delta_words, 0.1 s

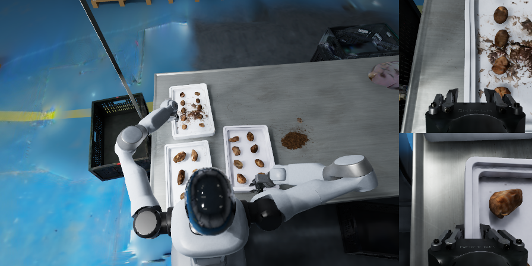R 279 1327 387, -33 94 5, -1 -6 100, 28. L -212 1268 846, -6 94 34, 99 2 14, 48. Camera 1374, -2 86 51, 100 2 0

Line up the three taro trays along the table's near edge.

R left 12 up 2 near 31 ccw 2 tipleft 1 close 11 L tipaway 0 open 1
